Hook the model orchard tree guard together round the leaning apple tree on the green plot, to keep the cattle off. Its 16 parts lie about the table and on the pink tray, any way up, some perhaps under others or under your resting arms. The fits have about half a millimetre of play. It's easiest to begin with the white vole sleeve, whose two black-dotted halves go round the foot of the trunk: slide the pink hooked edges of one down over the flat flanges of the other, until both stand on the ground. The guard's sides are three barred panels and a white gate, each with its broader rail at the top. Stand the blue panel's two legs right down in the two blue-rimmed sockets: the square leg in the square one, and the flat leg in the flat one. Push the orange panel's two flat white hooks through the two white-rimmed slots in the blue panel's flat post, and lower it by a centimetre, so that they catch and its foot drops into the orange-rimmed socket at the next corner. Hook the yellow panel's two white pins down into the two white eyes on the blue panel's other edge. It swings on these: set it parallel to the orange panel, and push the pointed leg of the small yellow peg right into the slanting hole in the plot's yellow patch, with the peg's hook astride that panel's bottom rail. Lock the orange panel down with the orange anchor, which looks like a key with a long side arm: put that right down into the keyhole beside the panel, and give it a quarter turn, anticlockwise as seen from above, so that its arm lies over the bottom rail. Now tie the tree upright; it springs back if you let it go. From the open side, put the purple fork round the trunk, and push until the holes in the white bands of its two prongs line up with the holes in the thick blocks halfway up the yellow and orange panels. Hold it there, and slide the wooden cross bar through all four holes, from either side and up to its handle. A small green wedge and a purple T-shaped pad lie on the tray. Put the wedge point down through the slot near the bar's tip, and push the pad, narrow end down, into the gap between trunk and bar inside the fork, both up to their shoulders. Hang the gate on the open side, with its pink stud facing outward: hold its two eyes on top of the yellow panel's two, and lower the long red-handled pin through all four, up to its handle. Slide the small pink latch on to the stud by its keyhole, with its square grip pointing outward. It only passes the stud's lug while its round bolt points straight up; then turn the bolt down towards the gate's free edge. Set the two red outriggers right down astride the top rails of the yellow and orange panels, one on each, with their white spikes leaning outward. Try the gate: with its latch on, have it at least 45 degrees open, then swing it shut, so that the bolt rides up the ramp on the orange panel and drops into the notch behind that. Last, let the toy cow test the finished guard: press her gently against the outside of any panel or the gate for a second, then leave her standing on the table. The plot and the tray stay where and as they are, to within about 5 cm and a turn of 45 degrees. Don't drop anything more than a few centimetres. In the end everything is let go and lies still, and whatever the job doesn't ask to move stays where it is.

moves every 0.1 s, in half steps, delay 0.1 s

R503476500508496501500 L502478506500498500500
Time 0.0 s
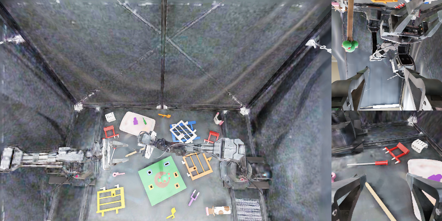C563 R467775333414543526472503404065 L464743311599503510489507599066

R506452501517492503500 L504456509500496503500
R510422500525488504500 L503444528496490508500
R512398499527486507500 L500442542493486515500
R510404497523490508500 L498452546495484513500
R515410494523490508500 L494462543494486516500
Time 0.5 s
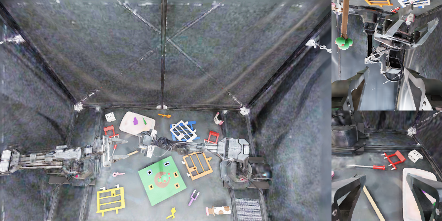C563 R468766333412540525480517404065 L464738315598513516483510598066

R517406490525488507500 L490470544493486517500
R518406487525488507500 L490476544492486516500
R524410483522486506500 L485480545490484514500
R530410476521484505500 L483482542489484515500
R532408472521484505500 L482484540488484518500
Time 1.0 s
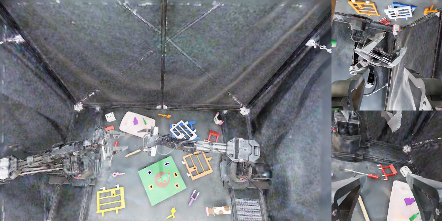C563 R472748330408532522490536407065 L460736325592530526469513594066

R536414467518482504500 L479486540488484518500
R541420461515480504500 L476486539489484515500
R543424454514480502500 L475488540489484515500
R549436448506480501500 L474484539489484515500
R552448443503480498500 L474484536488484518500
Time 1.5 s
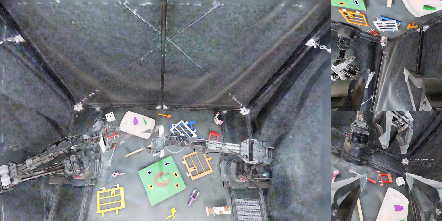C563 R480734324406530514502547412065 L455737333583545532457517589066

R553456440503478493500 L473482534490484517500
R558470436497480490500 L471480535490486517500
R563484433495480486500 L470476537491484519500
R564492432494480485500 L470476537490484520500
R565502436489484481500 L469474532490486520500
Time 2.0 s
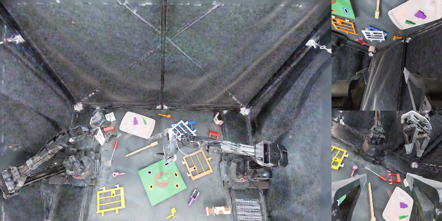C563 R494727312407538499520546413065 L448735340570562536443516581066

R569512441486488478500 L467472536491486519500
R568518447488490477500 L465472537491484519500
R568520444489490474500 L467470536491486519500
R568524444487492472500 L465470537492486520500
R568524447489492474500 L465468537491484519500
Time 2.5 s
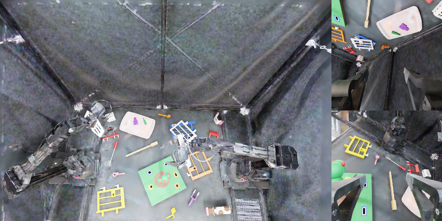C563 R510730301416553489532532411065 L440733348554576536432513573066

R566522448490494473500 L466466539492486520500
R567522449492496471500 L466466539494486519500
R566520448492496471500 L466466539494484519500
R568520447492496471500 L465466540494484519500
R569518448495496472500 L463464541494484519500
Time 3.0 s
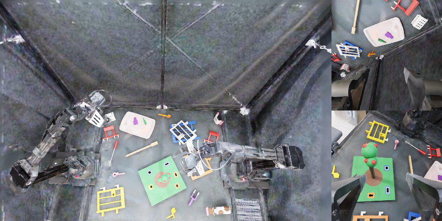C563 R524733293427567484538520410065 L433729355538586535425507565066

R570516447495496472500 L463464541494484519500
R570514447496496471500 L475472527498490511500
R570510447496496471500 L489480513501494504500
R569504446497496472500 L496482505
R568492447500498476500 L498484504
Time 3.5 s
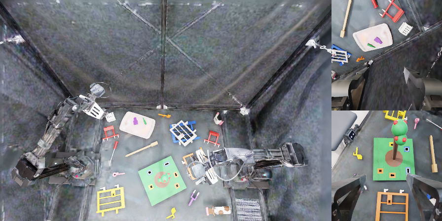C563 R542736281446582481542506409065 L428727361525591533419501559066

R565486446501496477500 L498484501
R560484450502496479500 L498484501
R539486465502496486500 L498484501
R531486471502496489500 L498484501505498497500
R527484476501498492500 L500484503
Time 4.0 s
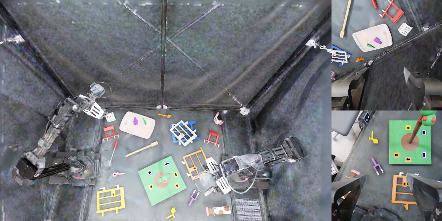C563 R554734273457588481543501410065 L428726361525591533419501559066

R526484474501498492500 L498486501
R521486475501496494500 L500488500
R516488478501496494500 L500488500
R513488481 L498488501
R510490483502498496500 L498488501
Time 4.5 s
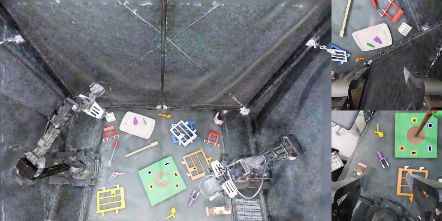C563 R560732270463591482543499410065 L428726361525591533419501559066

R510492483 L500488500
R507492483502498496500 L500488500
R508492484 L500488500
R502494486 L500488500
R499496488 L500488500
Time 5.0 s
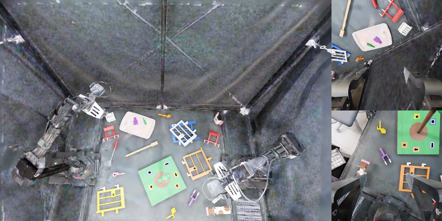C563 R563731268465592483543500410065 L428726361525591533419501559066

R496496491 L500488500
R496496491 L500488500
R494496492 L500490500
R496496491 L500494500
R494496492
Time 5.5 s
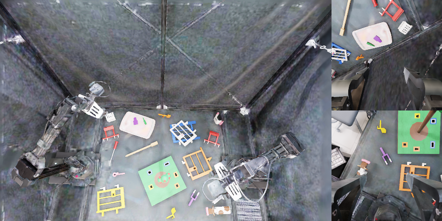C563 R563731268465592483543500410065 L428725361526590534419501558066

R494496492
R494496492
R494496492
R494496492
R496500491
R498500494
R498500497
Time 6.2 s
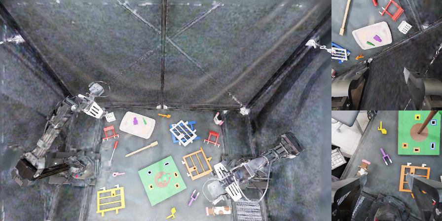C563 R563730267465592482544500410065 L428725361526590534419501558066

hold
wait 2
L497522510500508500500
L496542518500516497500
L488566528502518496500
L487580529502518496500
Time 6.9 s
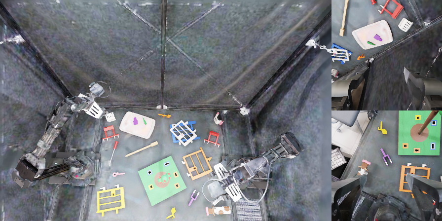C563 R563730267465592482544500410065 L428728363529589534423501564066

L489576525502516496500
L486578525499516496500
L484580526501516494500
L480582527501514494500
L480584527501514494500
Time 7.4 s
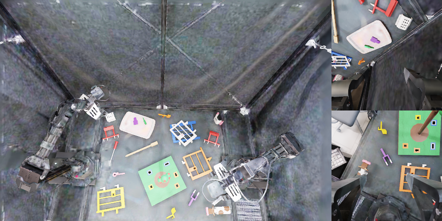C563 R563730267465592483544500410065 L424742370537587534432500574066

L479586525500514493500
L479580522498512494500
L477580524498510494500
L478582521498512494500
L478576518498510494500
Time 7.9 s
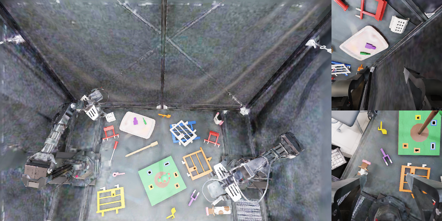C563 R563730267465592482544500410065 L419760377543584532442499582066

L478576518498510494500
L478580518497514492500
L482574513497512492500
L482574513496510491500
L484580512497512490500
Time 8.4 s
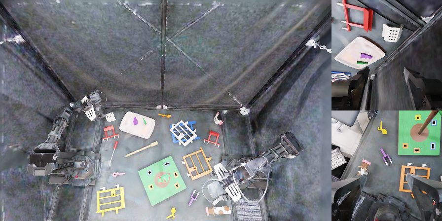C563 R563730267465592482544500410065 L414774383549582528451499587066

L486570508499510491500
L486572508499508491500
L489574508500508490500
L489574505500506490500
L497564502497502492500
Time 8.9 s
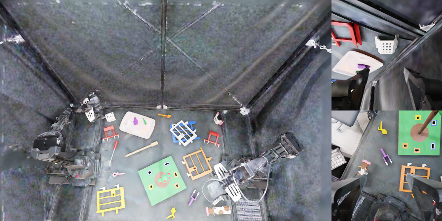C563 R563730267465592482544500410065 L410788387555580526459499591066

L506552498495500493500
L514544495
L514536492498502497500
L515532490
L516526488
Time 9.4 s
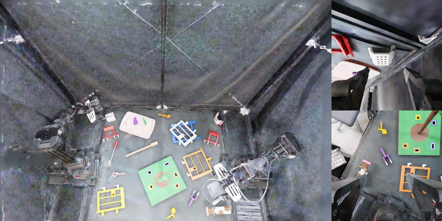C563 R563730267465592482544500410065 L410797389556579526459499591066

L515524487
L513522488
L515524487497502495500
L512522486
L513516483
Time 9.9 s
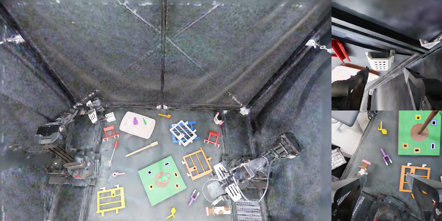C563 R563730267465592482544500410065 L410801391557578526459499591066

L510510483
L510506483
L510506483
L510506483
L510506483
L510506483
L510506483
L510504486
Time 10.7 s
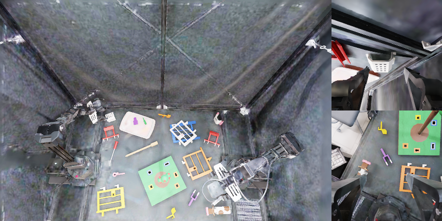C563 R563730267465592482544500410065 L411802390557578526459500591066

L506502491
L504500495
hold
hold
hold
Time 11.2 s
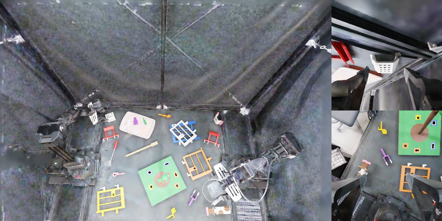C563 R563730267465592482544500410065 L412803388558578525460501591066

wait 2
L502502503
L503508508
L504510509502498499500
L506512508
L506514508
L506514505
L506514505
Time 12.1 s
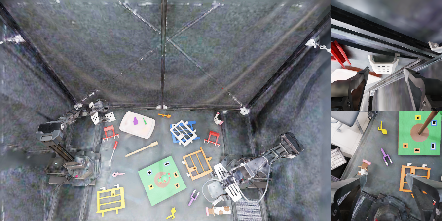C563 R563730267465592482544500410065 L413805390558577526459500591066

L507514507
L507514507
L507514507
L509512509
L505512507
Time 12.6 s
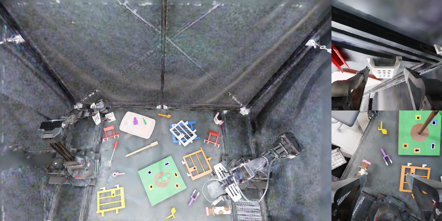C563 R563730267465592482544500410065 L415807390558577525459501591066

L505510507
L504510509
L503506508
L502502506
L499500508
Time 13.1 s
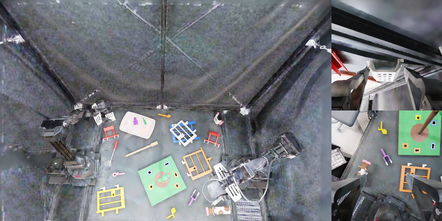C563 R563730267465592482544500410065 L416809390558577525459501591066

L497500507
L497500507
L497500507
L497500507
L497500507
L499500508
L499498506
L500500503
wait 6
L501500502500498500460
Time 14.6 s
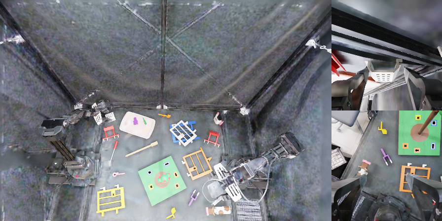C563 R563730267465592482544500410065 L416809391558577525459501591066

L501500502500498500460
L500500500500500500460
L500500500500500500460
L500500500500500500460
hold
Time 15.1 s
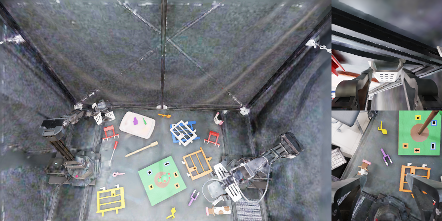C563 R563730267465592482544500410065 L416809391558577526458501591051

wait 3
L500474500
L500448500
L528418497504512502490
L553404494508524501490
L583408482510536503490
L595416479511540505490
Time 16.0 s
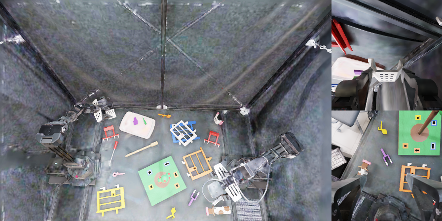C563 R563730267465592482544500410065 L424795390560577520469499595051

L566446485510528503490
L530470493507512503490
L501486502
L496488505
L497490507
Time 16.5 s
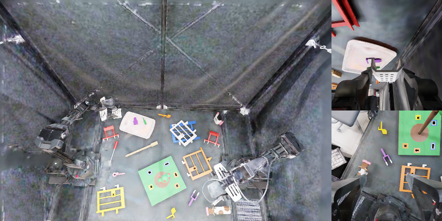C563 R563730267465592482544500410065 L433789387561578515482495598051

L496492505
L496492505
L496492505
L496492505
L498492504
L498492504
L498494504
L498498504
L498498501
